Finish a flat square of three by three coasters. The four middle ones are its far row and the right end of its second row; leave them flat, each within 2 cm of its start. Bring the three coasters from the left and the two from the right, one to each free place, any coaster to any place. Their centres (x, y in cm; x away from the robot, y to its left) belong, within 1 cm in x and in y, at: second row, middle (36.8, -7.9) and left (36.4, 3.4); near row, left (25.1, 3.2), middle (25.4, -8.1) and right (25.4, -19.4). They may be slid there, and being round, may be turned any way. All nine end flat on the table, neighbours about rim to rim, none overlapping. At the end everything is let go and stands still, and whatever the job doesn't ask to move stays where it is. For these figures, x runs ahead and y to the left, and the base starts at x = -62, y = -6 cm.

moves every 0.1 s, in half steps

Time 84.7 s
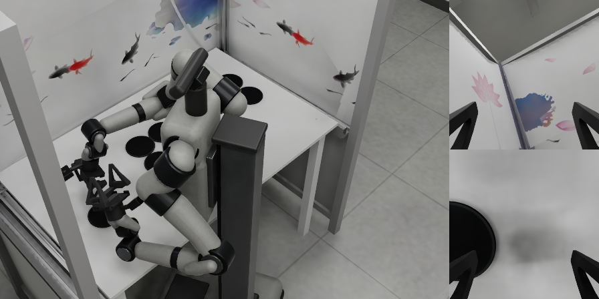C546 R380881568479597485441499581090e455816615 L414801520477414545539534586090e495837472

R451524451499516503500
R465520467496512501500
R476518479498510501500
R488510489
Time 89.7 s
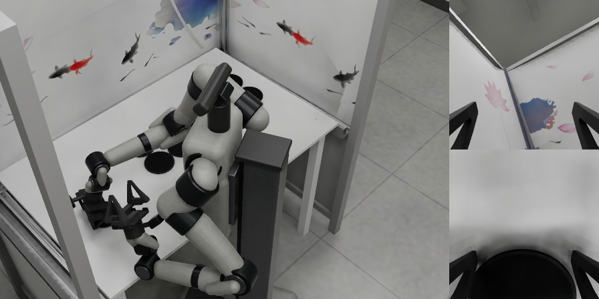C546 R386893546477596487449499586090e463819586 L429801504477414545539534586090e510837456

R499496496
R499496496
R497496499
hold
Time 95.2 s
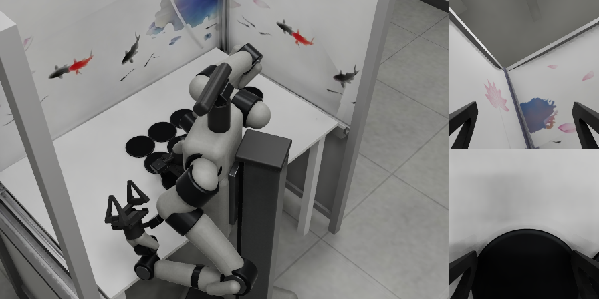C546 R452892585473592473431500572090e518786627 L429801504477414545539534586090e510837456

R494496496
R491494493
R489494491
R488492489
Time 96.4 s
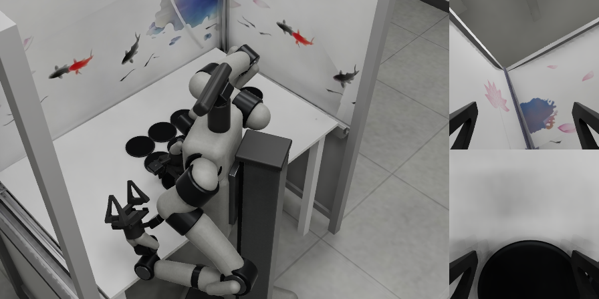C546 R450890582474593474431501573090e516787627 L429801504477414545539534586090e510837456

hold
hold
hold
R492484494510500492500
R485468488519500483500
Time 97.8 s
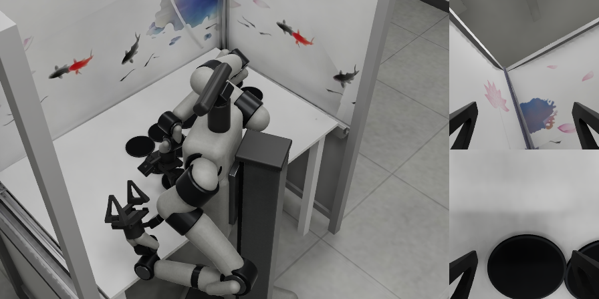C546 R447882580488599489432500573090e506792626 L429801504477414545539534585090e510837456

R447496457497502503500
R435496448495502504500
R416496428494502506500
R407496416494504506500
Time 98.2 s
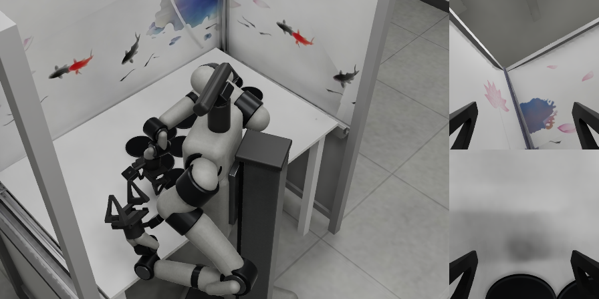C546 R432881570484598488434498575090e497803621 L429801504477414545539534585090e510837456

R401498412492504507500e420572441
R410506411491502505500e425558437
R428512432495500504500
R439514445495500504500
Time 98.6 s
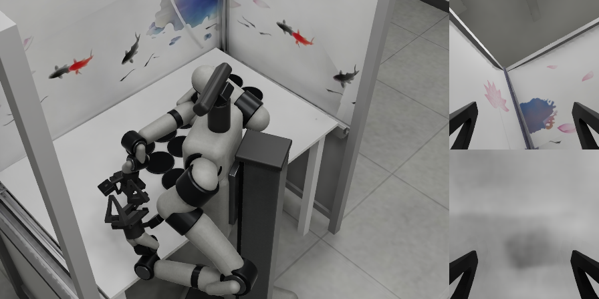C546 R415883556480597483436500576090e484814610 L429801504477414545539534585090e510837456

R458514464
R474514475
R488506483
R498502488
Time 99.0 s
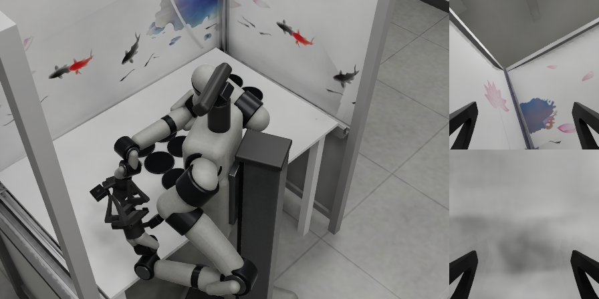C546 R410885553479596483436500577090e480816606 L429801504477414545539534585090e510837456

R502500493
R502500495
R502502495
R502502495
R501500497
R501500497
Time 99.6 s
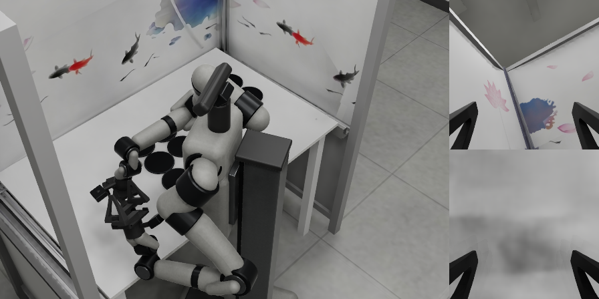C546 R411885552480596483436500577090e480816606 L429801504477414545539534585090e510837457

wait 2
B496496497
B494492494
B491488492
B489485492
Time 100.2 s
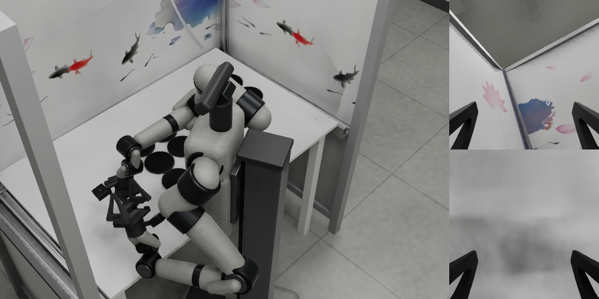C546 R413885554479596483436500577090e482816607 L431801506477414545540534585090e511837458

B489484491
B488484491
B488484491
B488485491
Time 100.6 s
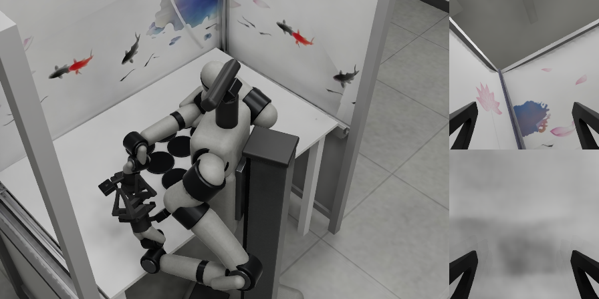C546 R417885559479596483438500578090e488816611 L434801510478414546542534584090e513837460

B489485491
B489485491
B489485491
B489484491
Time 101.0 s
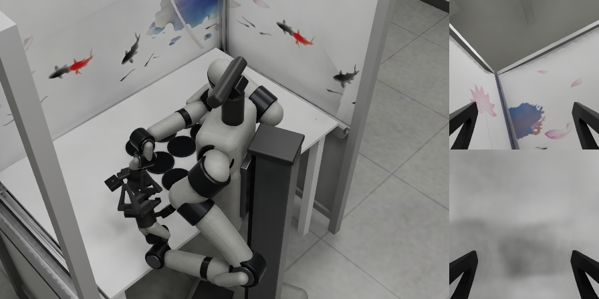C546 R422885563479596484439500579090e493816614 L438801514479414546543534584090e516837463

B488484491
B488484491
B488484491
B488485491
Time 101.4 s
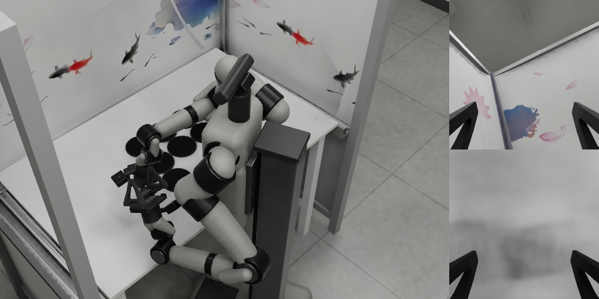C546 R426885568478596484441500581090e499816617 L442801518480414546545534583090e519837466

B489485491
B489485491
B489484491
B489484491
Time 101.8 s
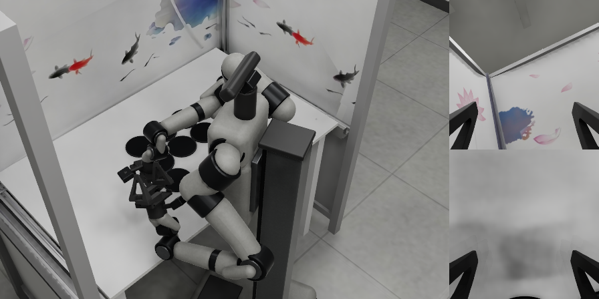C546 R431885572478596485442500582090e504816619 L445801522481414547547534582090e522837468

B488484491
B488484491
B488485491
B489485492
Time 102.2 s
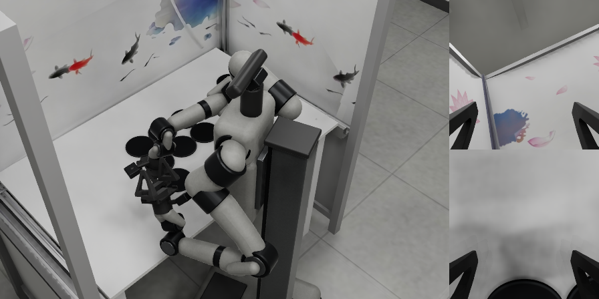C546 R436885576478596485444500583090e510816622 L449801526482414547548534581090e524837471

B489485491
B489484491
B489484491
B488484491
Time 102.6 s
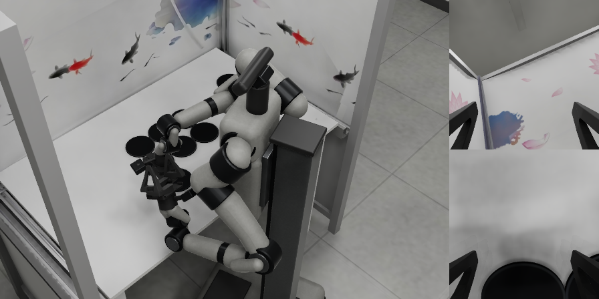C546 R441885580478596485446500584090e516816625 L453801530482414548550534580090e527837473

B488484491
B488485491
B489484491
B489484491
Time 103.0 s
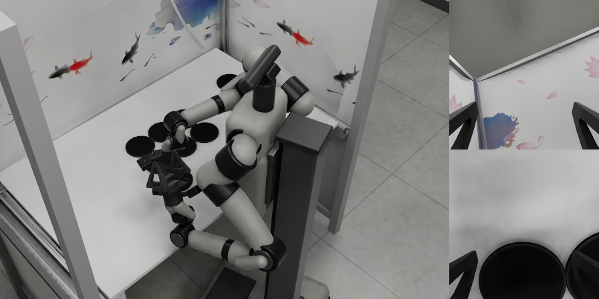C546 R446885584477596486447500585090e522816627 L457801534483414548551534579090e530837475

B492488494
B494492497
B496496499
hold
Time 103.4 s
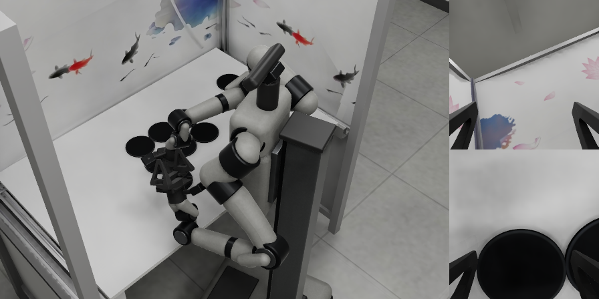C546 R449885586477596486448500585090e525816629 L459801536484414548552534579090e532837477

hold
hold
R492510493501502502500
R483520484
R482528483
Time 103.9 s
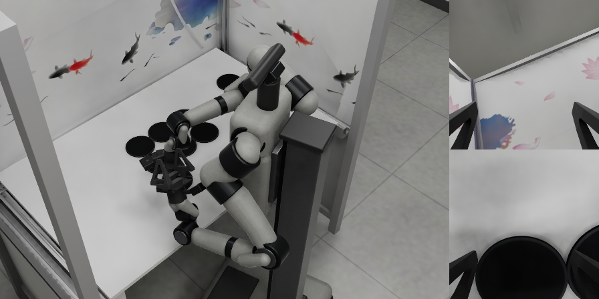C546 R447887585477596487448499586090e524817627 L460801536484414548552534579090e532837477

R488528486
R494524494
R499522494
R505518497
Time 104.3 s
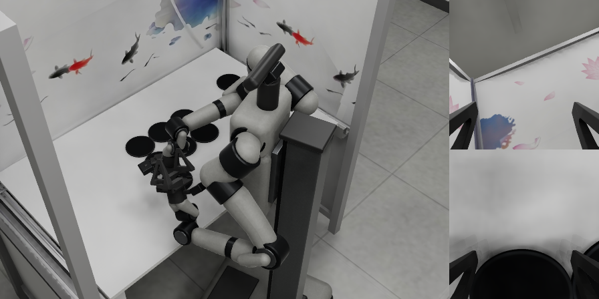C546 R445891584476596487449499586090e522818625 L460801536484414548552534579090e532837477

R510516502
R516514505
R519514510e522510504
R522510511e525508505
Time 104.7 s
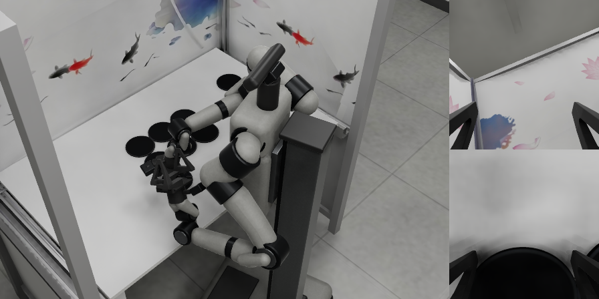C546 R447893585475596487448498585090e524819626 L460801536484414548552534579090e532837477

R528510510
R528508515
R524506515
R519504510
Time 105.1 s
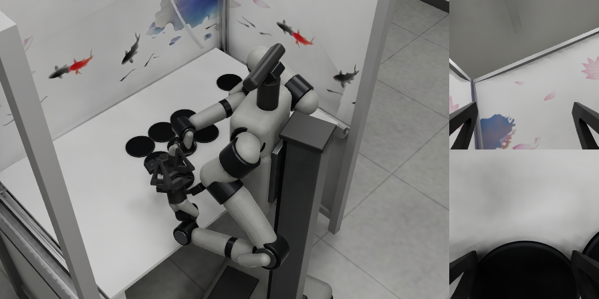C546 R450893587475596487448498585090e528819627 L460801536484414548552534579090e532837477

R517504507
R514502504
R511502503
R492494493
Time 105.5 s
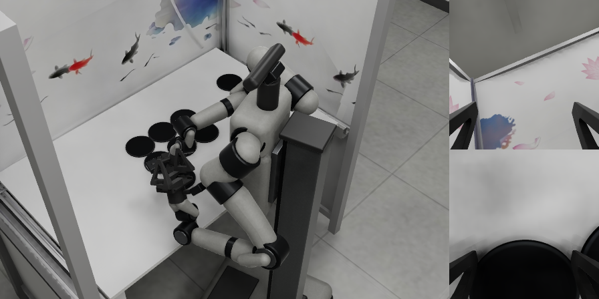C546 R451893587475596487448498585090e528819628 L460801536484414548552534579090e532837477

R477486483
R480486483
R476472490497502504500
R478462498497502506500
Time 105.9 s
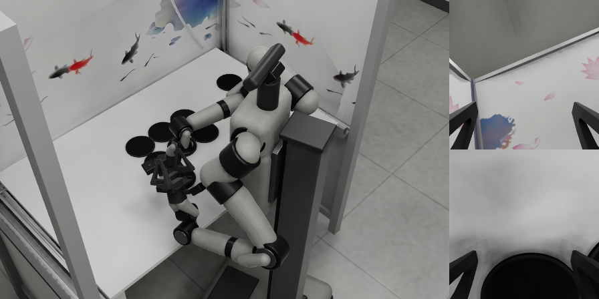C546 R448890583475596484448501585090e526820626 L460801536484414548552534579090e532837477

R484450499496502509500
R495448503497500511500e522500511
R503470510
R508496507
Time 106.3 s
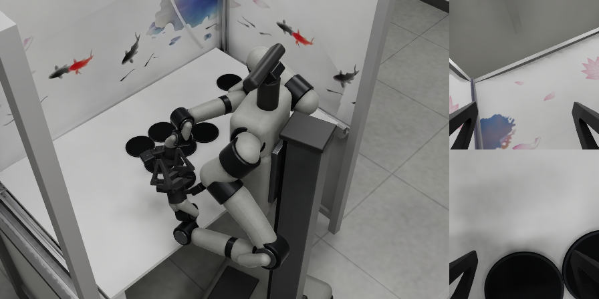C546 R445881583469593483448498586090e528819628 L460801536484414548552534579090e532837477

R508506502
R505504502
R504502503
R504502503
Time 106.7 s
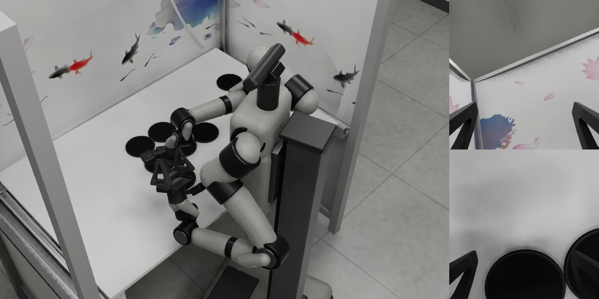C546 R446881583469594483448499586090e528819628 L460801536484414548552534579090e532837477

R503502501
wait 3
R508500519499506498500
R516502535499510498500
R527500563502518499500
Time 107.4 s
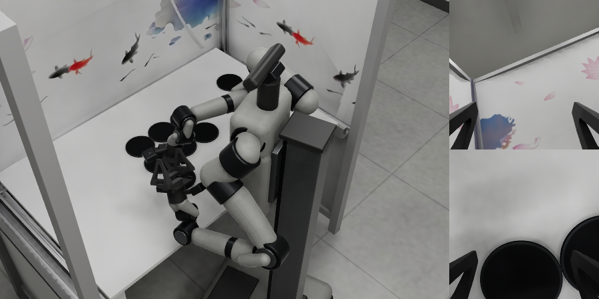C546 R448882588470594484452500588090e532819629 L460801536484414548552534579090e532837477

R535500574502520499500
R549500596502526499500
R558500610502530499500
R563502614502534499500
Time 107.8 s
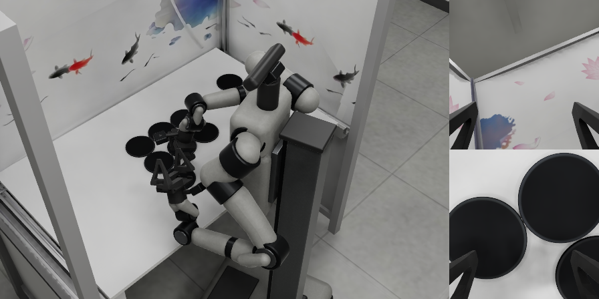C546 R458881608468594490470500595090e545818633 L460801536484414548552534579090e532837477

R565502610501534497500e586496509
R568502607501532497500e583496503
R571504600501530497500
R577508595498530496500
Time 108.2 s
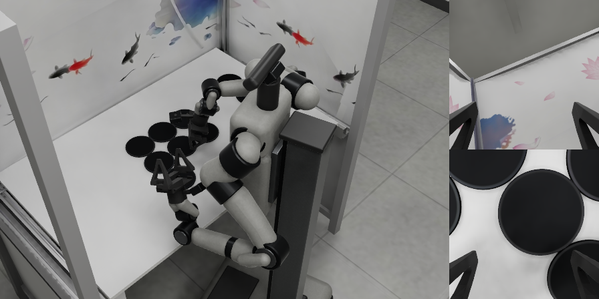C546 R470880630468595498492500600090e561816635 L460801536484414548552534579090e532837477

R573504599499532498500
R574502601501534497500
R575504598501534497500e558500481
R578508597499532498500e553508472
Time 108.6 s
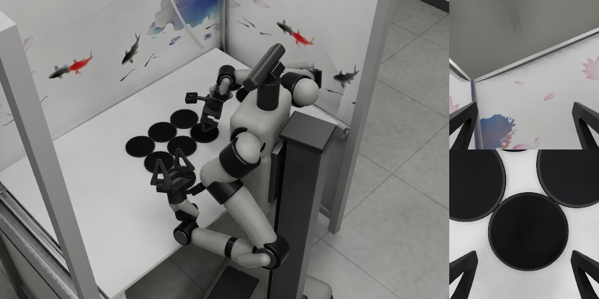C546 R484879653468595507515498599090e572813634 L460801536484414548552534579090e532837477

R584514594496534497500
R586518586495534496500
R584514589495534496500
R583512592496534497500
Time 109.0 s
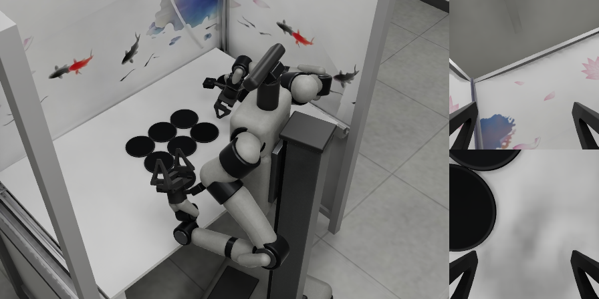C546 R500880672472595512538499592090e579814630 L460801536484414548552534579090e532837477

R584512594496534497500
R582514586497532499500
R577514581499530498500
R563514568500524500500
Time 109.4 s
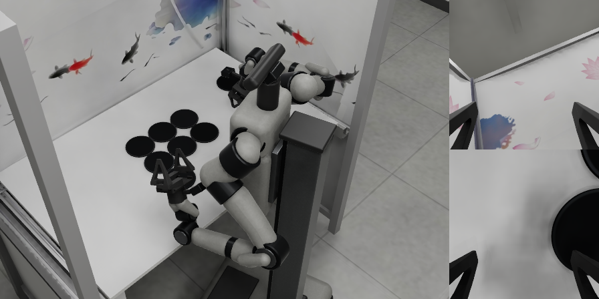C546 R517884688478596515557500582090e581813629 L460801536484414548552534579090e532837477

R552512559501520502500
R532506544503514501500
R523506531503510501500
R508500519
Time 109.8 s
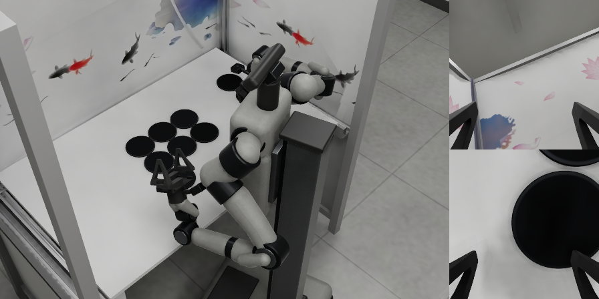C546 R524886695480596517564500576090e582813629 L460801536484414548552534579090e532837477

R498496513
R495496507
R495494507
R496494509
R495496507
R496498505
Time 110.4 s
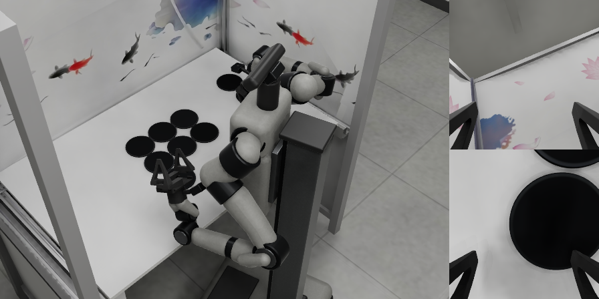C546 R524886695479596518565500576090e582813629 L460801536484414548552534579090e532837477

R498496505
R499498503
hold
B504500496
B509500493
B514500491
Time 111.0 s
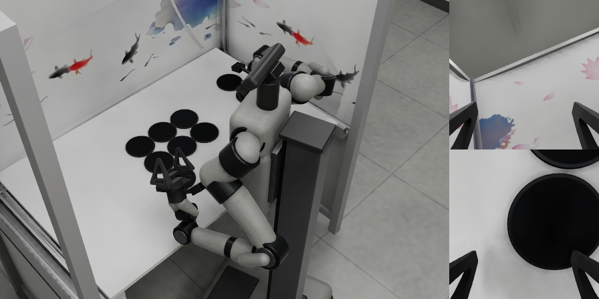C546 R524885696479596518565500576090e581813629 L459801537484414548552534578090e531837477

B518500490
B519500489
B519500489
B519500489
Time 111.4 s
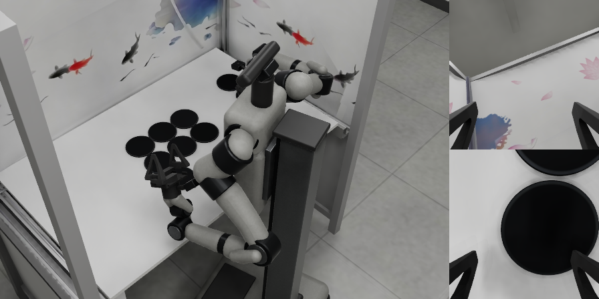C546 R524885699479596519567500574090e580813631 L455801541485414548554534577090e526837480

B519501489
B519501490
B520501490
B520501490
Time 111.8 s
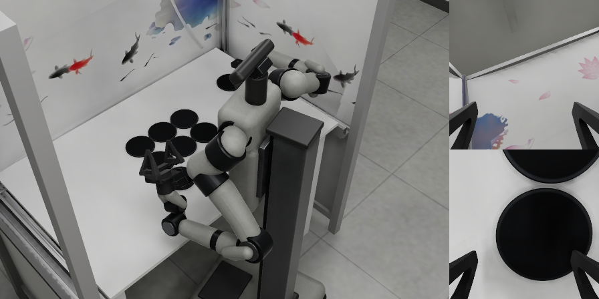C546 R523885701480596519568500573090e577813632 L451801545486414549556534576090e520837482

B520501489
B519501489
B519501489
B519501489
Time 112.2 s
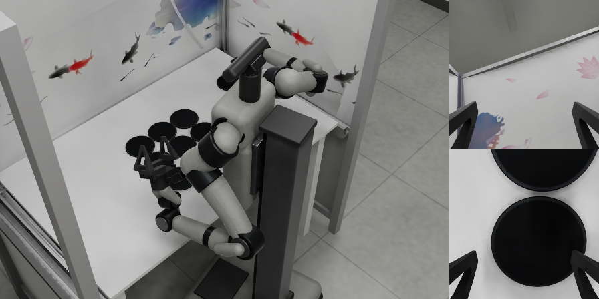C546 R523885704480596519570500571090e575813633 L447801549487414549558534574090e515837485

B519501489
B520500490
B520500490
B520500489
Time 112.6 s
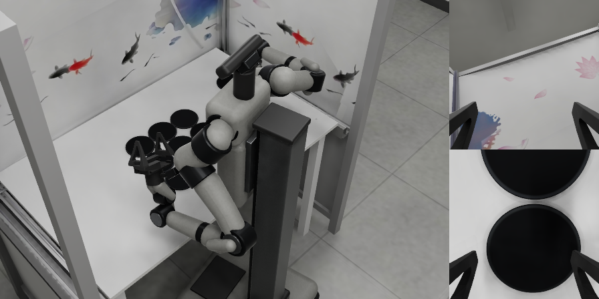C546 R522885707481596520572500570090e573813635 L443801554489414549559534573090e509837488

B519501489
B519501489
B519501490
B519501490
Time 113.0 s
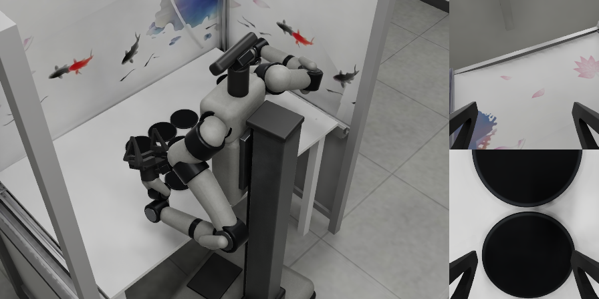C546 R522885709481596520573500568090e571813636 L439801558490414550561534572090e504837491

B519501489
B519501489
B519501489
B519501490
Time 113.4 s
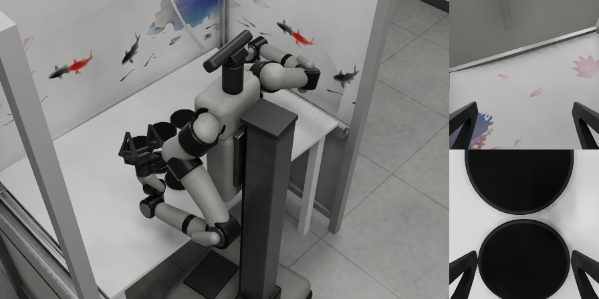C546 R521885712482596521575500566090e569813638 L435801563491414550563534570090e499837494

B515501493
B510501496
B505501498
hold
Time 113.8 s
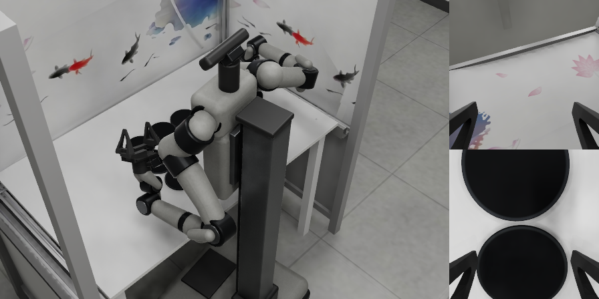C546 R521885713482596521576500565090e568813639 L433801565491414550563534570090e496837496

hold
hold
R488510511
R478520521
R481522522
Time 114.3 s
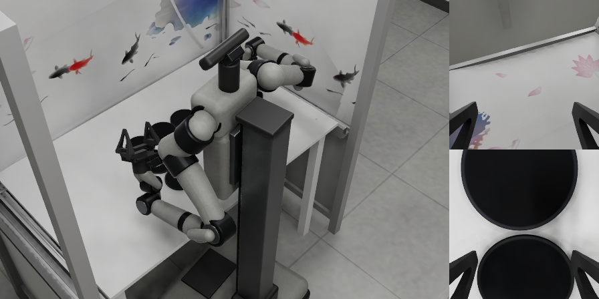C546 R518889714481596520576501566090e566812641 L433801565491414550563534570090e495837496

R487514522
R494514515
R499516506
R507516500
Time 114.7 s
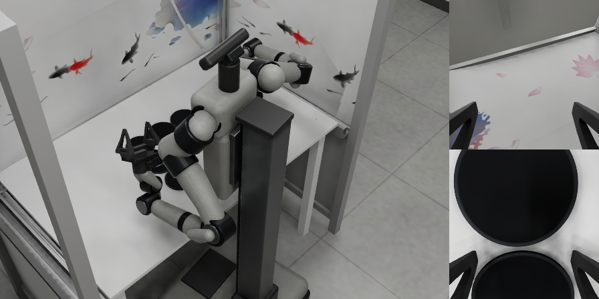C546 R517891717481596522575500566090e563812643 L433801565491414550563534570090e495837496

R510516493
R513514488
R517518480
R518516477497504500500
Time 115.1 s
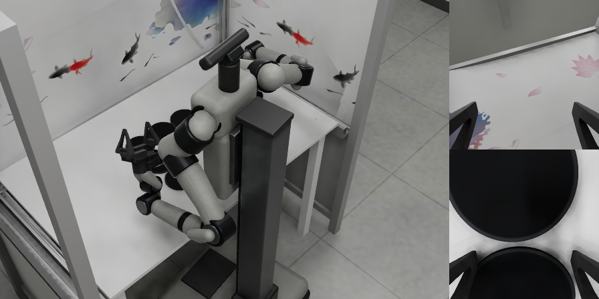C546 R519893716481596522576500565090e565813641 L433801565491414550563534570090e495837496

R520518470497508500500
R528518464496512498500
R532518453493514498500
R533518450495518496500
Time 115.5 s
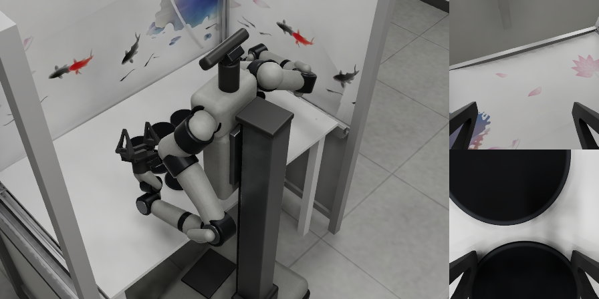C546 R523893713483595525581499559090e566818635 L433801565491414550563534570090e496837496

R529518446494522499500e502552439
R525516444496524501500e493562428
R525516444497526502500
R522518443500526503500
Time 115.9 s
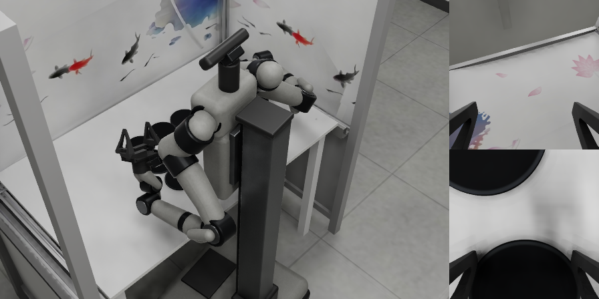C546 R527892706486594531589499545090e565828623 L433801565491414550563534570090e496837496

R521516444502526503500
R518516441502524503500e466556411
R516518441501522504500e458554411
R511518442499518506500
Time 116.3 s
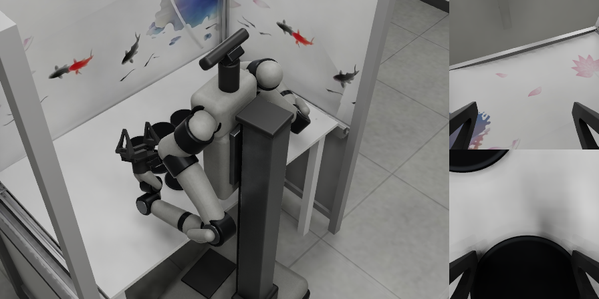C546 R529892699489591539595499530090e560837609 L433801565491414550563534570090e496837496

R511518442497516502500
R516520441494514499500e466526438
R516520441493514500500e462524439
R514518442493512500500
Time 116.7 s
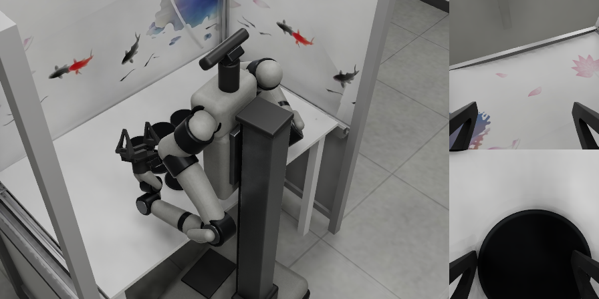C546 R531892693492590542598499521090e554842598 L433801565491414550563534570090e496837496

R512518443493510500500
R514520442492508499500
R517518442492508499500e466512448
R516518441492508499500e458512447
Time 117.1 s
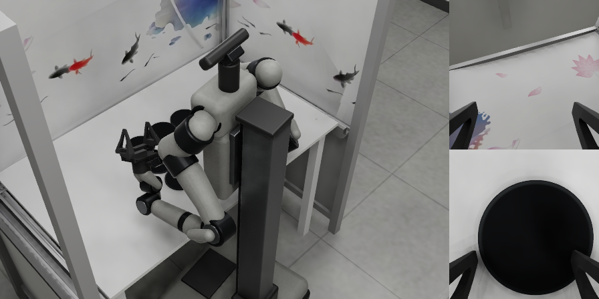C546 R532892686494590543599499516090e549843590 L433801565491414550563534570090e496837496

R510518443491510502500
R510518443491510502500
R510516443490512500500
R511512444492512499500e456504455
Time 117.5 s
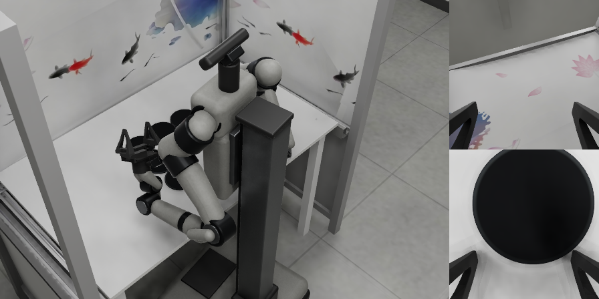C546 R534893678497591541600499509090e543845583 L433801565491414550563534570090e496837496

R506500455494512499500e451504462
R502488476494508502500
R499476498
R499462518506500501500
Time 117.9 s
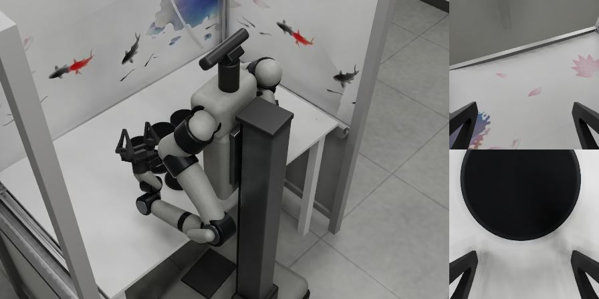C546 R535890674499592539600499504090e537845580 L433801565491414550563534570090e495837496

R488456524512498503500
R497474512508498501500e497500500 Le503500500
R497476502508498501500
R496470498511500502500
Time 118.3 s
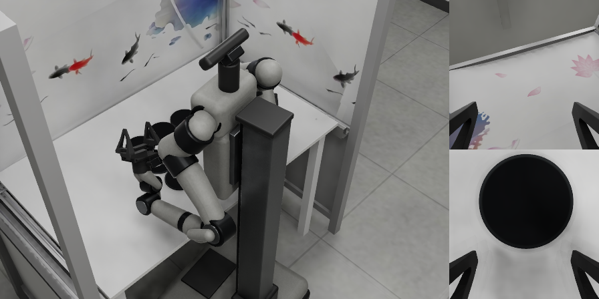C546 R533884677498589546600500505090e537845580 L433801566492414550563534569090e495837496

R498480497508500501500
R508498494
R505502496
hold
